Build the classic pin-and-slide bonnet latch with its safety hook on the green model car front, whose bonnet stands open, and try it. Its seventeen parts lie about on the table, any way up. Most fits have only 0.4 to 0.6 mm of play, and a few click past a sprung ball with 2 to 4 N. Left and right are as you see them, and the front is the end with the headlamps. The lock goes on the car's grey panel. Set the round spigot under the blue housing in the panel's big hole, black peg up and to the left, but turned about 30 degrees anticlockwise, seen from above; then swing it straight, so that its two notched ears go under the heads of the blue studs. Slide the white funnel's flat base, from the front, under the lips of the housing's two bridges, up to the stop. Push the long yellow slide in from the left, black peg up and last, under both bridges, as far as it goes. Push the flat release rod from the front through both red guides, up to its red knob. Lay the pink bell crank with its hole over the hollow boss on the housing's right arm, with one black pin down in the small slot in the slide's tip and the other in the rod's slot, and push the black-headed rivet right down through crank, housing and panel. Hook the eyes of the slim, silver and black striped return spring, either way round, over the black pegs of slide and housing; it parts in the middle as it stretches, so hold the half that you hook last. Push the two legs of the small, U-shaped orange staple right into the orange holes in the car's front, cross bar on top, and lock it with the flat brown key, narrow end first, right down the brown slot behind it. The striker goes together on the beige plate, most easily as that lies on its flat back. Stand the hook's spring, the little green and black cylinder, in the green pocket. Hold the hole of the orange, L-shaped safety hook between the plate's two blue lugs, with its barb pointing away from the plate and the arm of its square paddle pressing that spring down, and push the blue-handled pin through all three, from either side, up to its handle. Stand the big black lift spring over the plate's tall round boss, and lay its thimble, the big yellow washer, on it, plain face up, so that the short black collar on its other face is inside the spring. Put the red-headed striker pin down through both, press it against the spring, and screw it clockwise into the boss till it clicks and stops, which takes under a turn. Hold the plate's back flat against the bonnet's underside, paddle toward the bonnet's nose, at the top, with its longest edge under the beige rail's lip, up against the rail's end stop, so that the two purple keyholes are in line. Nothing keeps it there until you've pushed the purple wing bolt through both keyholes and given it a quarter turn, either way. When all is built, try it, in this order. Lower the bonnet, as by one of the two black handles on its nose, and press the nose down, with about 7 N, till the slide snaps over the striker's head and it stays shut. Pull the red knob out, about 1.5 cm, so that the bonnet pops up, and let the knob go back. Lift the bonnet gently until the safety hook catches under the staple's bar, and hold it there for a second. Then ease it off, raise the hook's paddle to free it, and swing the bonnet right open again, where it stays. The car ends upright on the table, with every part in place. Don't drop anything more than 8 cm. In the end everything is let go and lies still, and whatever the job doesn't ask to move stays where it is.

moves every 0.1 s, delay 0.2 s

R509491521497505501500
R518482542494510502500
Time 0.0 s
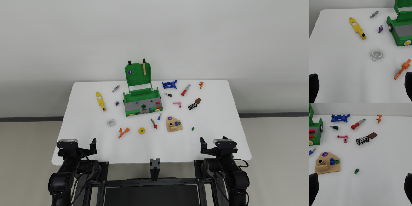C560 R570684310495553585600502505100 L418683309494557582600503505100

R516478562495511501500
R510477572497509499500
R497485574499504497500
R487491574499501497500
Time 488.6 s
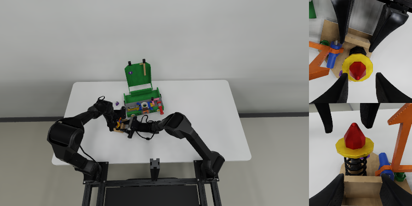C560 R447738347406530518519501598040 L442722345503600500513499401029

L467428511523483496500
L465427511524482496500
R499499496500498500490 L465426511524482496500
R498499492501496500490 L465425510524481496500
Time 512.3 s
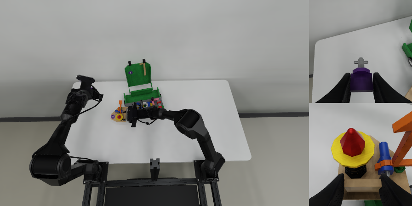C560 R454722360419556518499467595040 L420678377493570571598519491023

R522457550535491510490 L543513534513492466490
R522463544536492509490 L542512529511492466490
R524466543536493508490 L541511526511492465490
R527468542537495508490 L539509522510492465490
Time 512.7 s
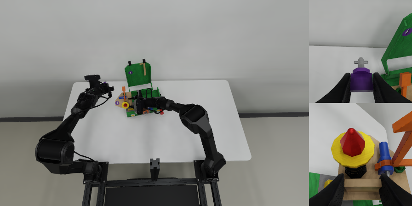C560 R463712379414542528493434575040 L434683390508559581599485501023

R529467542537497508490 L536508519509492465490
R530467542537498509490 L534508515508493464490
R530466542537498509490 L532508512507493464490
R525467542533498508490 L531508509507494464490
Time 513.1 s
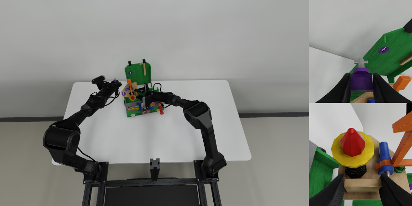C560 R473709393411527537491410543040 L446687398520545587586449507023

R521469541529498508490 L529507507507495465490
R510473536519498508490 L526506504506495465490
R502477530512497507490 L524505501506495464490
R498480515506497506490 L521505498505496465490
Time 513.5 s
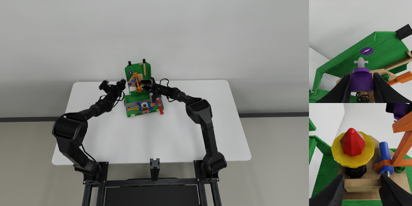C560 R481705409411511543493401512040 L456691401528530591559420509023

R497481504503497505490 L519505496505497466490
R498482499502497505490 L516504495505497468490
R499482498501497505490 L514503495505498470490
R499482498501497505490 L508501503504499478490
